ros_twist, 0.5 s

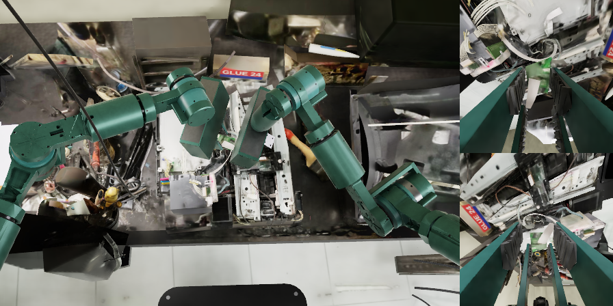R 466 -26 223, 14 19 -97, -94 34 -7, 39. L 481 26 209, 0 -21 -98, 95 -32 7, 30. Camera 33 14 1331, 34 -1 -94, -3 -100 0

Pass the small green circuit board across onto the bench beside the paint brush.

right_twist: {linear: {x: 0.007, y: 0.019, z: -0.039}, angular: {x: -0.01, y: 0.00, z: 0.03}}
right_gripper: {position: 0.039}
left_twist: {linear: {x: 0.000, y: 0.001, z: 0.000}, angular: {x: 0.01, y: 0.00, z: 0.00}}
left_gripper: {position: 0.026}
